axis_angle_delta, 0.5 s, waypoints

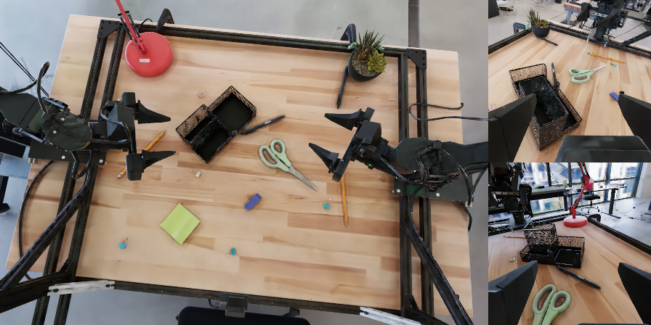R 47 -156 164, 39 89 -21, 90 -42 -9, 80. L -1 191 176, 23 -90 -38, -94 -30 15, 80. Camera -166 6 782, 20 1 -98, 10 -99 1

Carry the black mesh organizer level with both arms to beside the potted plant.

right position: 4.7 10.1 -5.8; rotation: -0.79 0.23 -0.57 17.5
left position: 3.5 -2.9 -2.6; rotation: 0.70 0.25 0.67 33.4
